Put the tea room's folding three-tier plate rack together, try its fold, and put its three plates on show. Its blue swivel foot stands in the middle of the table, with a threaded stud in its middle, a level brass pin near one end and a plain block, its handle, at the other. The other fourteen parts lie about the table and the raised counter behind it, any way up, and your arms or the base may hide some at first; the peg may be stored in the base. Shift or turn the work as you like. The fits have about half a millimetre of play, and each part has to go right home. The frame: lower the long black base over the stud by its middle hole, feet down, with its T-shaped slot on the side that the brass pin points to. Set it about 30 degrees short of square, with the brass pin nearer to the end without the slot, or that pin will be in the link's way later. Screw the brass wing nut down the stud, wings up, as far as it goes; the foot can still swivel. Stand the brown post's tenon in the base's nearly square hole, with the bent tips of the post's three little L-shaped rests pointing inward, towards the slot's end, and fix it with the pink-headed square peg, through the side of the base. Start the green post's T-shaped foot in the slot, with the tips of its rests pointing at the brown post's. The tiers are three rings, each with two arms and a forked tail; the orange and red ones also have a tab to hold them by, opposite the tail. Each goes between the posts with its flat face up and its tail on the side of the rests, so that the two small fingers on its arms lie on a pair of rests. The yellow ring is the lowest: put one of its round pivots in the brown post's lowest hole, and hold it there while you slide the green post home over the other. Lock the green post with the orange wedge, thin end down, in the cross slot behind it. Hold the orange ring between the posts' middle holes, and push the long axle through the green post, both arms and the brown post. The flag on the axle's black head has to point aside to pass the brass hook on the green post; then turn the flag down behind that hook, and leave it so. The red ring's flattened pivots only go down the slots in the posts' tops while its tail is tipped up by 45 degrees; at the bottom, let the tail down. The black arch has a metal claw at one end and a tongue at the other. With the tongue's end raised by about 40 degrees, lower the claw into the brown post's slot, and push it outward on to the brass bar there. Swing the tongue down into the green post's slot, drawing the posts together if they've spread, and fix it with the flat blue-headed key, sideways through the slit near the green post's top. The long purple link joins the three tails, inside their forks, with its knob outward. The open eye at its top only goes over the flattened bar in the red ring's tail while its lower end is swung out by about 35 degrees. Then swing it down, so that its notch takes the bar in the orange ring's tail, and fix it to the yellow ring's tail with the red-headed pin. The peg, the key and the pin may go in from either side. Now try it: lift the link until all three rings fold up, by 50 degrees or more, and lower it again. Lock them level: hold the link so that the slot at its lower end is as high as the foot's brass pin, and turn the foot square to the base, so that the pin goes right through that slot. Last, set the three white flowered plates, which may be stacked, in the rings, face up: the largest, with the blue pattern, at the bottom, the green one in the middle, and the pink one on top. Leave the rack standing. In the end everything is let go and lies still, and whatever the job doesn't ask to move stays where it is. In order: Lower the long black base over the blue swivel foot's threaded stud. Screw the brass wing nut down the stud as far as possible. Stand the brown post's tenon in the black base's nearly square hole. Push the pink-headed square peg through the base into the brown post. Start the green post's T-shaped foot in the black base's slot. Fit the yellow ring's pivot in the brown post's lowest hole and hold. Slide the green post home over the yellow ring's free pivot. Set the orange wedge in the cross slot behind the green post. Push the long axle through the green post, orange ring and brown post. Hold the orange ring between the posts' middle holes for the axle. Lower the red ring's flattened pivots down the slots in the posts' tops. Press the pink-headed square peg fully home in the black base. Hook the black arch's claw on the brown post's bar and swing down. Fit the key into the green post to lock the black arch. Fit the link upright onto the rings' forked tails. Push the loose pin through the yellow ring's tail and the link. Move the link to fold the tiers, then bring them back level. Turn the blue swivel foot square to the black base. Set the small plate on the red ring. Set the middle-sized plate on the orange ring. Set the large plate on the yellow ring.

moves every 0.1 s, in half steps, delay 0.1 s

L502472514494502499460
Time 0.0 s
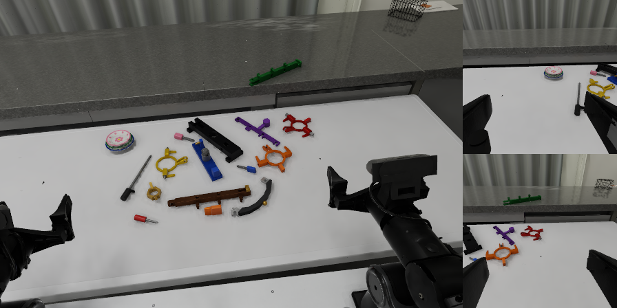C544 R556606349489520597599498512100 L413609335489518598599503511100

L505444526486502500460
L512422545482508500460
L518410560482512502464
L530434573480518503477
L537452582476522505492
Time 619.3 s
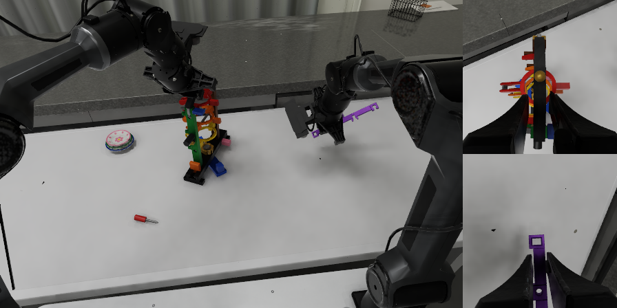C544 R554630402511589544468461587011 L480594393522581555593499464023

R492502455499462464490
R489500459501462464490 L497486490
R489500459503464463490 L494474483
R487496463505464463490 L492460473
R486494468505464463490 L498452466499498496500
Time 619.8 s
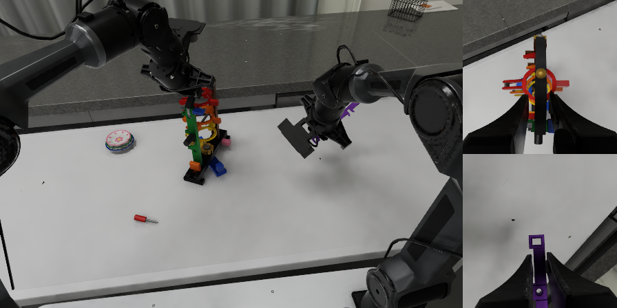C544 R551626395518584551442467574011 L479592391522581555593499464023

R484490472507466463490 L530460468494494483500
R483490474509466462490 L563470472490488469500
R493500481504478469490 L558486482490490473500
R494498485506478469490 L567496485488488471500
R490492483510476466490 L577500488486486468500
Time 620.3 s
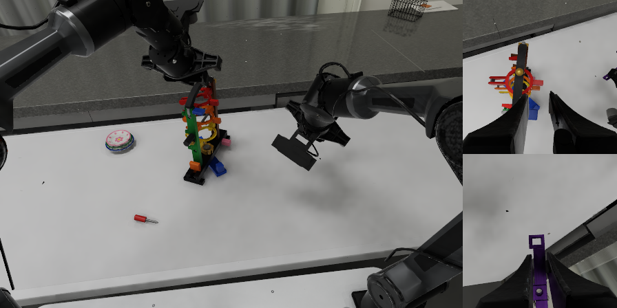C544 R545619390519575564422472556011 L485582386529578555594486470023

R496498486506480471490 L565504492486488474500
R491492489510478470490 L571502489486488470500
R485486490516476468490 L581498487483488466500
R491494491513482472490 L569498491488490471500
R487488494515482474490 L576496492486490470500
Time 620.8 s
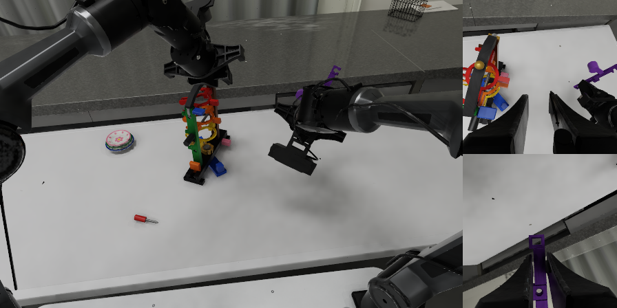C544 R538612388513563577410475536011 L499581383540577551592464482023

R485486494515482474490 L576496494486490470500
R487486496515482474490 L574496492486490470500
R492490497513486474490 L568504495489492475500
R496496499511490476490 L561506500491494479500
R500500500511492476490 L553508505493494481500
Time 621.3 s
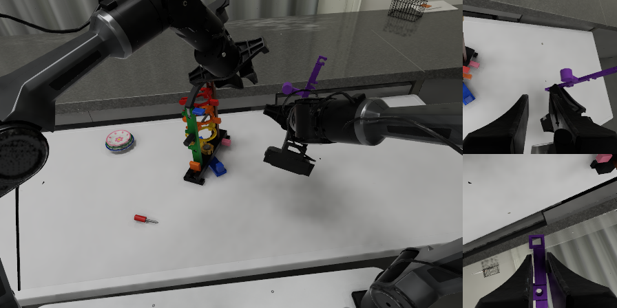C544 R532606386506553584406475522011 L510582382547574548587451492023

R504502501509494477490 L547506504496496482500
R506504503507496477490 L543502503496496484500
R509506505505498479490 L539500503496498486500
R511508505505498479490 L536498501496498486500
R511508505505498479490 L534500502498498486500
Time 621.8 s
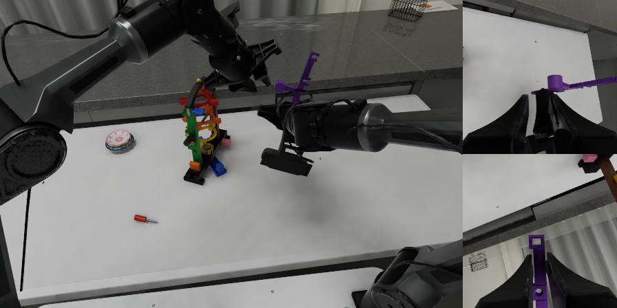C544 R529604385502549587404476515011 L515584383549573547584446495023

R509508505507498479490 L534498500498498486500
R511510507505500479490 L530496500498498488500
R515512508503502479490 L526496499499498490500
R519514510501504480490 L520494499499500492500
R519514510501504480490 L518494498499500492500
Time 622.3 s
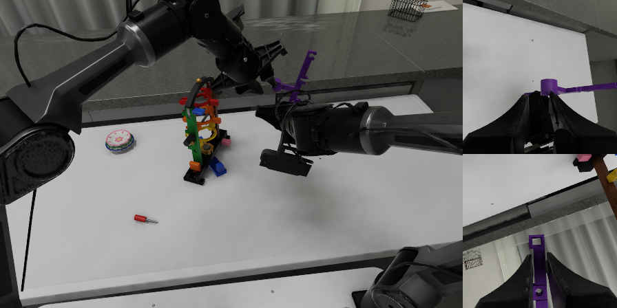C544 R527602384499547588404476512011 L517585383551573546583444497023

R519514510501504480490 L516492498501500492500
R519514510501504480490 L516494498499500492500
R515516508502504482490 L514496498499500494500
R511516505500502486490 L508498499
R506512503499502492490 L506496499
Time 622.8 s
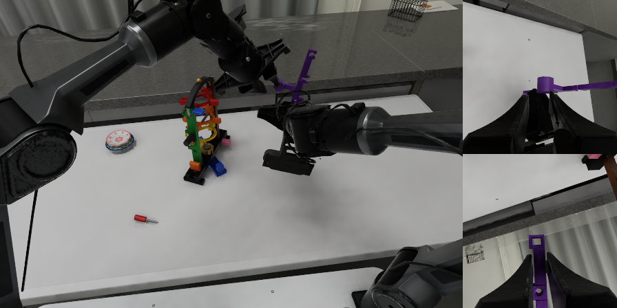C544 R529603385503545589403481513011 L519584383552572546582442498023

R502506502 L502496500
hold
hold
hold
L500500500500500500513
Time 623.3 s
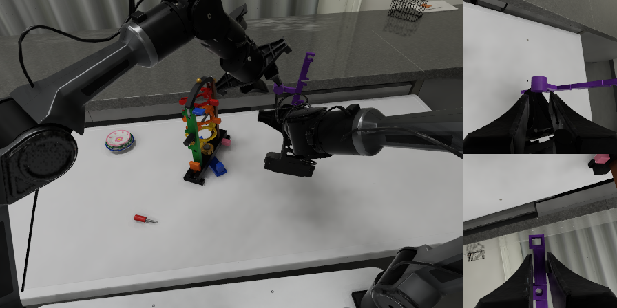C544 R530604385505546589402484514011 L520584383553571546581441497023

L500500500500500500513
L500500500500500500506
hold
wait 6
L507510507502500500500
L512518513
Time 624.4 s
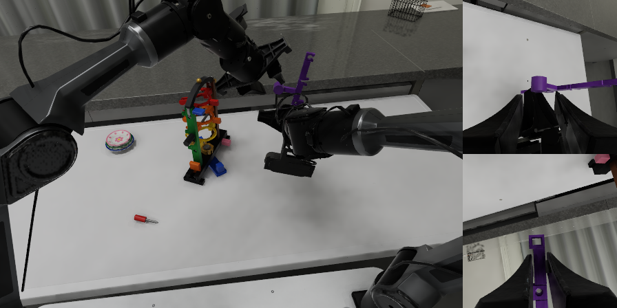C544 R530604385505546589402484514011 L520584383553571546581441497035

L516524516504500501500
L514526514
L512520513
L508514513504500501500
L508510513
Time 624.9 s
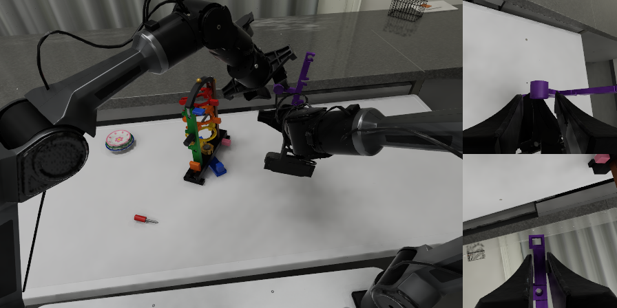C544 R530604385505546589402484514011 L523588385553571546581441497035

L508510513506500501500
L507510511506500501500
L503506510
L499504506
L497504504
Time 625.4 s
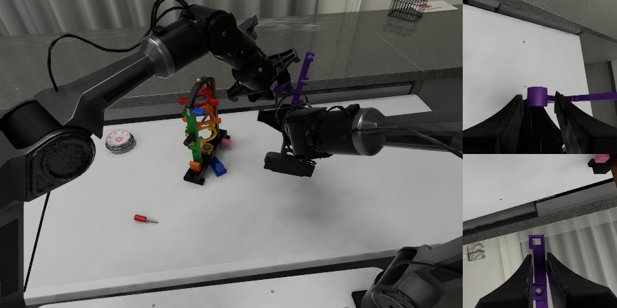C544 R530604385505546589402484514011 L525590387554569548580440495035

L496506502
L496504502
L496506502
L496504502
hold
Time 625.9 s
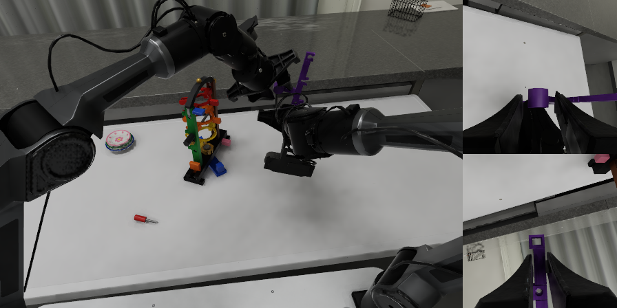C544 R530604385505546589402484514011 L524590387554569548581441495035

hold
hold
hold
L500500500500500500465
L500498500500500500465
L498500500500500500477
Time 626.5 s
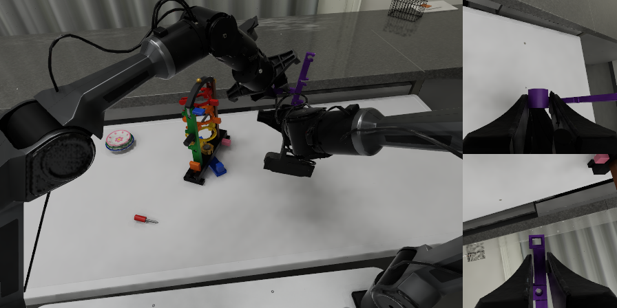C544 R530604385505546589402483514011 L525590387554569549581441495023

L498502500498500500478
L498502500498500500478
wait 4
R500498500500498498514
R500498500500498498512
R500498500500498500508
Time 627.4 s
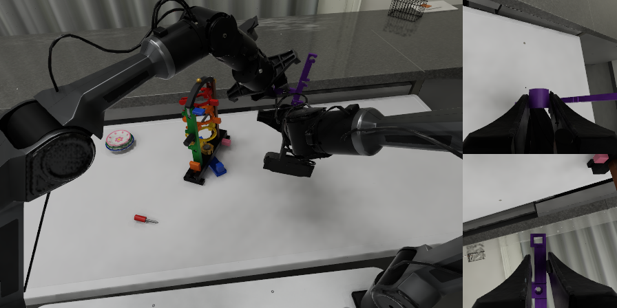C544 R530604385505546589402485513022 L524591387553570548581441495020

L500496500502500500480
L500490502502500500480
L500490502502500498480
L500492502
L500496500
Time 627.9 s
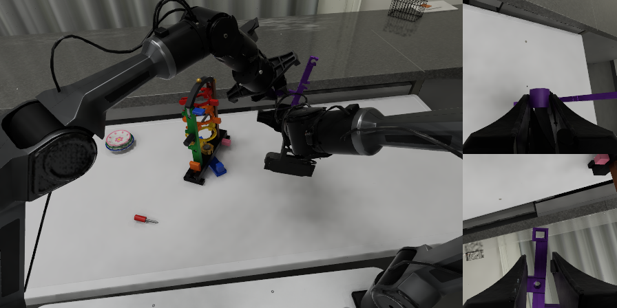C544 R530604385505546589402486513022 L524591387553570548581442495020

R498494488 L487488526501498496490
R497486476502500502500 L474482552501496494490
R497490478 L476484547501496494490
R497488462 L473490544
R495486444497500494500 L475494540498498496490
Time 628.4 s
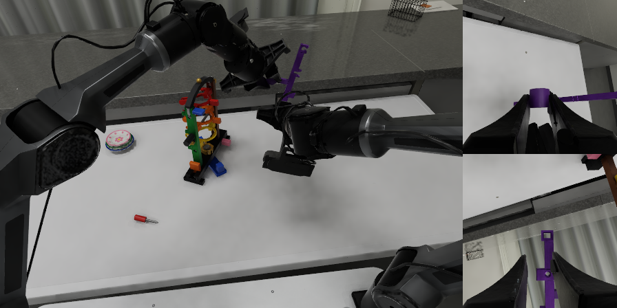C544 R528601383503544590403481513022 L520588395554568550579439496020

R472486437495492493500 L476492535
R452492442494486489500 L476492533499500496490
R443496453496484488500 L478494529
R436492456499482490500 L479494527499500496490
R432492456500480488500 L479494525
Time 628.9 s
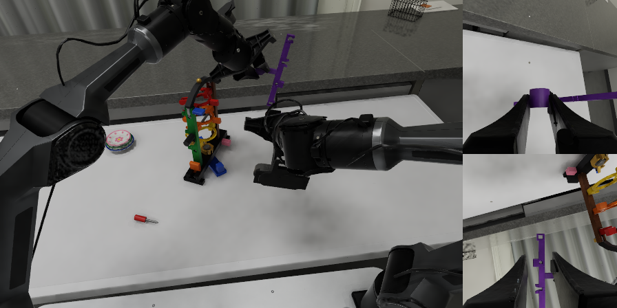C544 R521598372498546589402484506022 L516587402555567551578438497020

R428494455500478486500 L479492525499500496490
R422492462502476486500 L477492523
R419488466502474486500 L477492523501502496490
R419484470504474483500 L477492521
R419478482508472485500 L475492521
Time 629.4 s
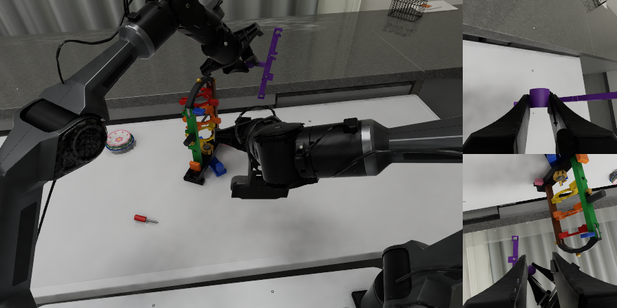C544 R506594363486546588401487491022 L510586408555565552578437496020

R419472494512472484500 L475494521502502498490
R415466501514470486500 L474494519
R409464514514468486500 L472494520
R408464524514468486500 L472492520502502498490
R411468530514468486500 L472492518
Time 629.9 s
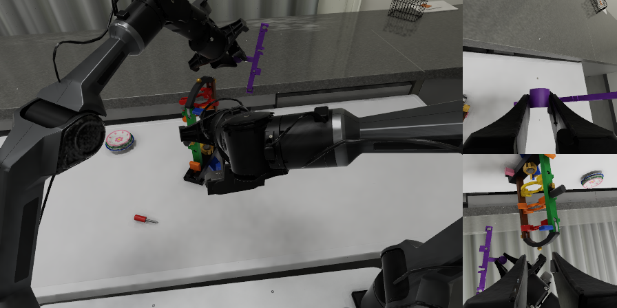C544 R490587363474543587404494474022 L504586413555565553578437495020

R414478539510472487500 L466494520504504498490
R415488543506472487500 L462494521504506498490
R430496533503478492500 L470496516504506498490
R437504530499480494500 L458500520504506499490
R440506532498480496500 L447502523504506501490
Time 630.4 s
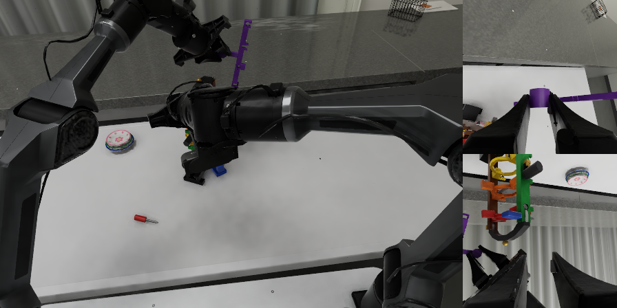C544 R476585372465543583408502460022 L494585420556563555578439491020

R451502527498484498500 L456504518502506502490
R455500524498484502500 L447512515503506506490
R457498524499484504500 L441516512505508507490
R453498528499484504500 L433516513505510507490
R462494517501486504500 L455502508504508503490
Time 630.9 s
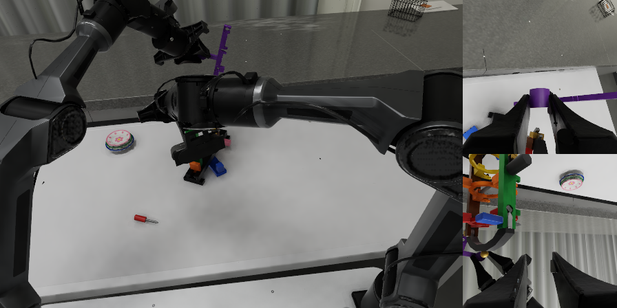C544 R469589379462547579411503455022 L480590424553565554582445486020

R462492519501486506500 L452504502507508505490
R459492524501486508500 L447518493505510509490
R454490530499484510500 L440526490506512511490
R460486519501486510500 L459512493505508505490
R471480506501488510500 L458514487505506507490
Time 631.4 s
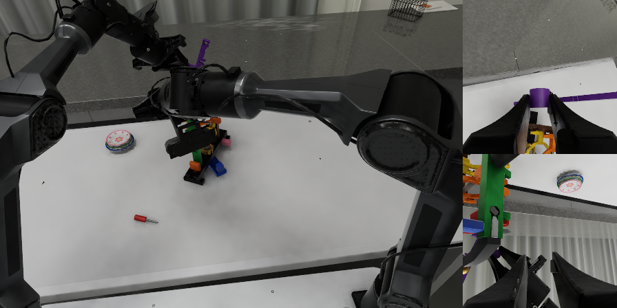C544 R464592385460549577412502453022 L468595425550568553586453480020

R477474495503490510500 L455522480503508510490
R481472492504490512500 L446532475504510512490
R481472492504490512500 L463522481501508506490
R481472492503490510500 L461526477501508506490
R487476494503492508500 L460532469501510508490
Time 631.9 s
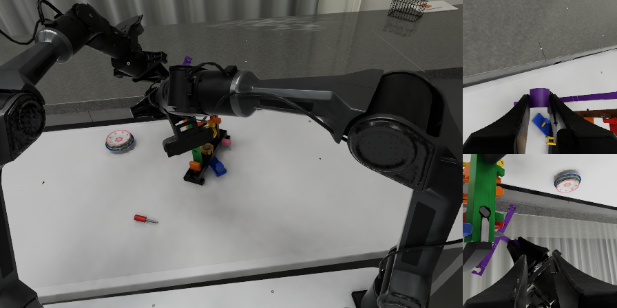C544 R462592385457549576413501450022 L456602422545572552589463474020

R493478495503496506500 L453540462502512512490
R498482496503498506500 L466528472501508506490
R500486498 L474528471499506504490
R500490498 L480528468498506502490
L481532466496508502490
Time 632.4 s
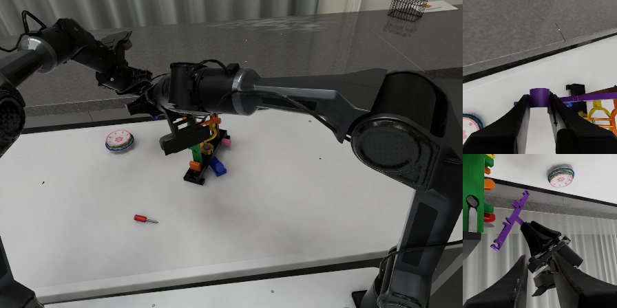C544 R461590385454547575414499448022 L447608416542575551590472468020

L484530470496506502490
L491522477496504501490
L508518481496504497490
L520516483495502495490
L526516483495502493490
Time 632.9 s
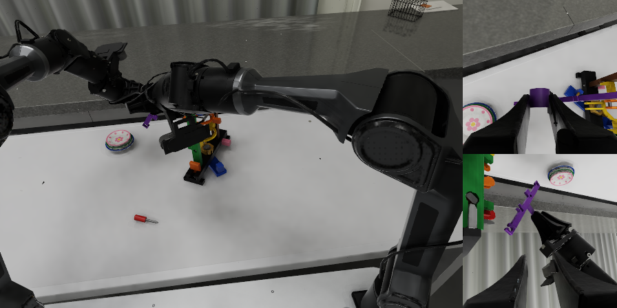C544 R461589385454546576414499449022 L443612413539577551591476465020

L528516482495502493490
L532516482495502493490
L534516483493502493490
L532516484493502493490
L526514484493502493490
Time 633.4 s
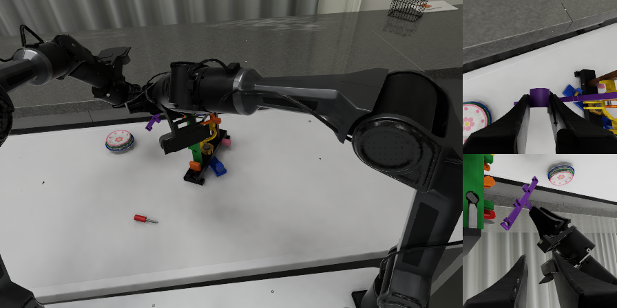C544 R461589385454546576414499449022 L445613412539576551591477465020

L520514485493502493490
L519510488493502493490
L519508488493502493490
L517508488493502493490
L517508488493502493490
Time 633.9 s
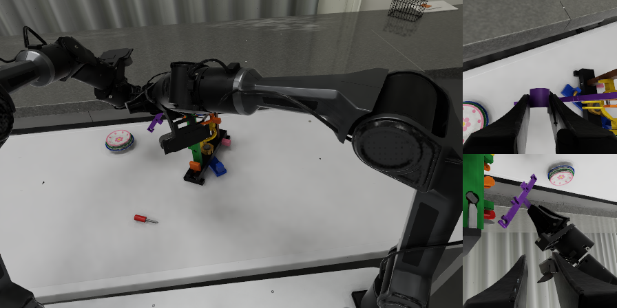C544 R461589385454546576414499449022 L446614411540576551591476465020

L515508488493502495490
L511508489496502497490
L507506491
L505504493
hold
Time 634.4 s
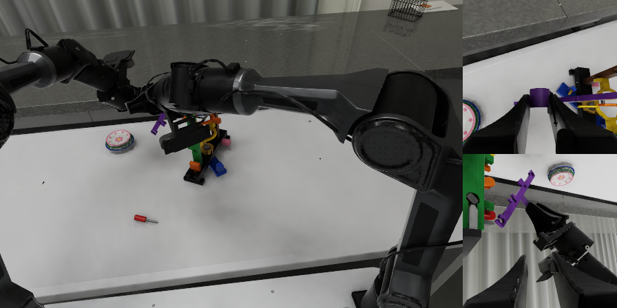C544 R461589385454546576414499449022 L448615410542576550590473466020

hold
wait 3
L500500500498502498490
L502500502495504495490
L502498502495504495490
L503498506495502495490
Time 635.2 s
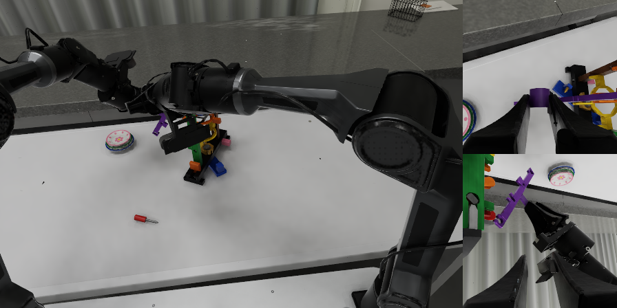C544 R461589385454546576414499449022 L450615409544576547589471464020

L499502506495502495490
L497504506
L497504504
L497504504
L495504507
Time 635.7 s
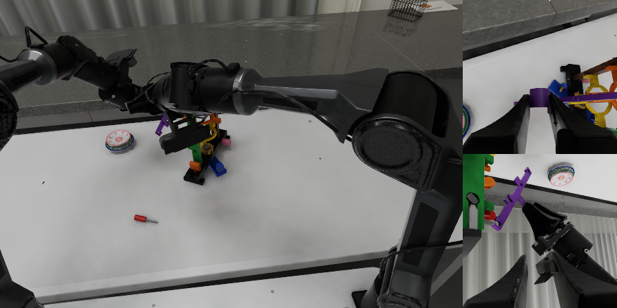C544 R461589385454546576414499449022 L450614409547576545587469463020

L495504507
L495504505
L497502504
hold
hold
hold
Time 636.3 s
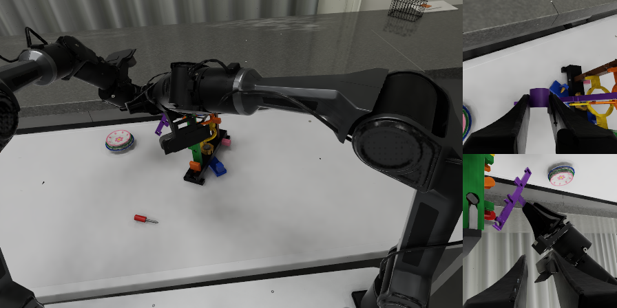C544 R461589385454546576414499449022 L450615410547576545587468463020

hold
L500500500
L500502500
L502504500
L506504499
L506504499
L506504499
L506506497
L506506497
L510510497
L514510498
L512508498
L510504499
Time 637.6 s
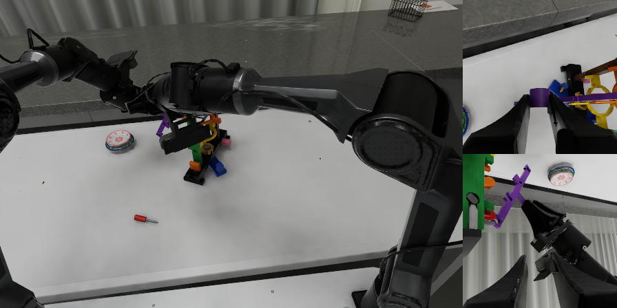C544 R461589385454546576414499449022 L451616409547576545587468464020

L506504499
L506504499
L504502499
L504502499
L504500499
hold
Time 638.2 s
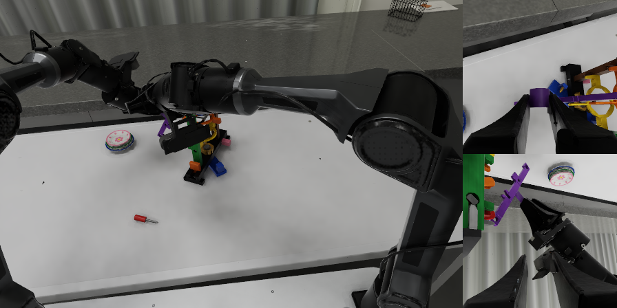C544 R461589385454546576414499449022 L451616409547576545588468464020

hold
hold
hold
hold
hold
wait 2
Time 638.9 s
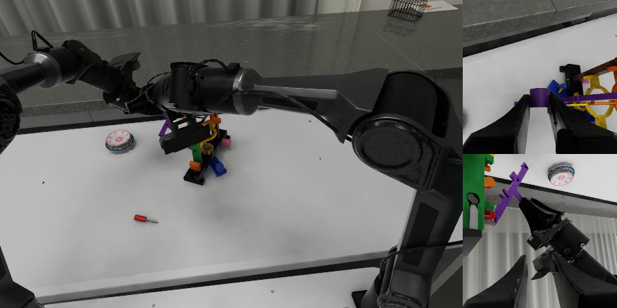C544 R461589385454546576414499449022 L452616409547576545587468464020

hold
L502502500
L508506497
L512508496
L510506497
L506502499
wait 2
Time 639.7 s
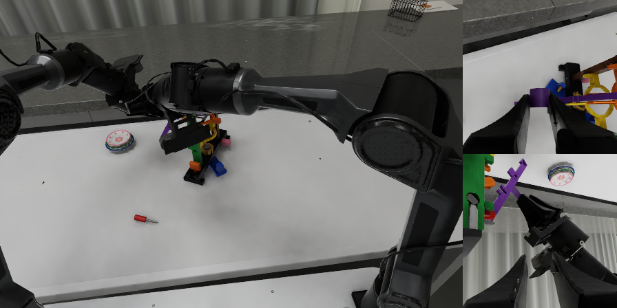C544 R461589385454546576414499449022 L453617408546576545588468464020

hold
L504506499496500488490
L506512497491500479490
L508516497489502477490
L505520493487502479490
L507518491490504485490
L507512491493504489490
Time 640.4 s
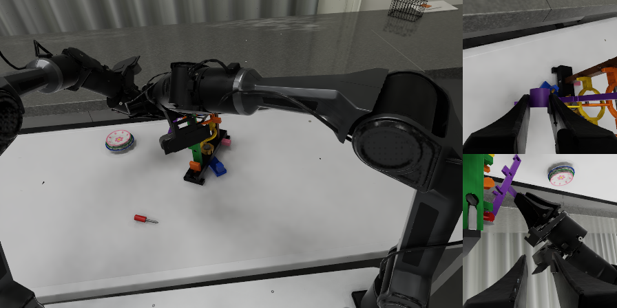C544 R461589385454546576414499449022 L455618409554572543584458466020

L505510491493504491490
L507512489491504489490
L507512489491504489490
L507512489491504489490
L507512489491504489490
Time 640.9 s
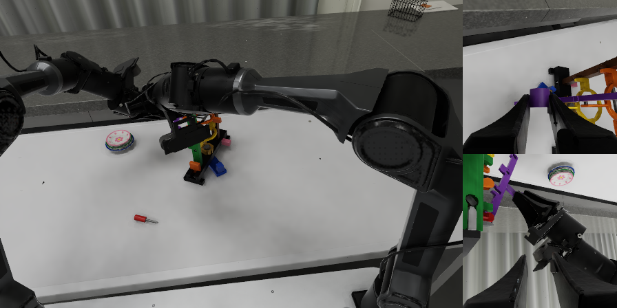C544 R461589385454546576414499449022 L456619409557570543582454466020

L507512489490504487490
L507512489490504487490
L507510489492504487490
L509510489490504485490
L509512489490504483490
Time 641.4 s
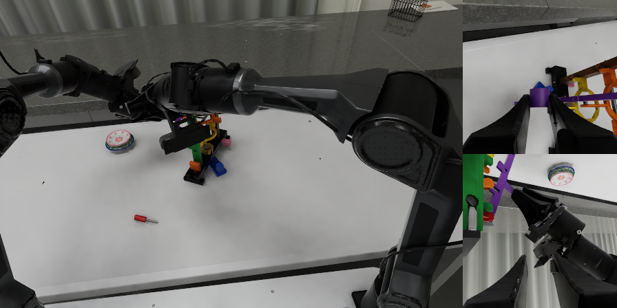C544 R461589385454546576414499449022 L456620409560568541580449467020

L508510487490504485490
L507508489493504489490
L507506489493504493490
L506504487493504493490
L506504487493504493490
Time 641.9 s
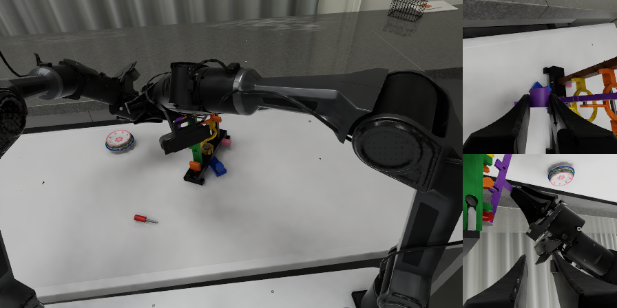C544 R461589385454546576414499449022 L457621409563566540578446468020

L506504487493504493490
L505504489493504495490
L505504491496504497490
L505500495
L502498498
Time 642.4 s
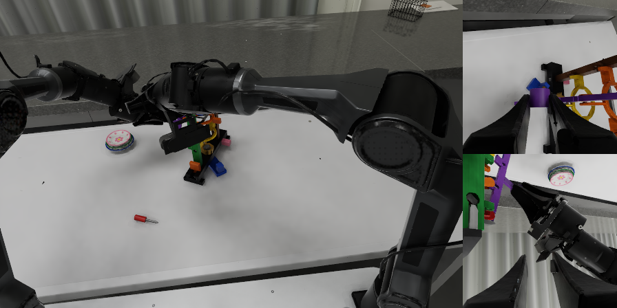C544 R461589385454546576414499449022 L457622407565566538576443468020

hold
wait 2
L502500500500500498490
L502502500498500496490
L504502499497500494490
L504504499497500492490
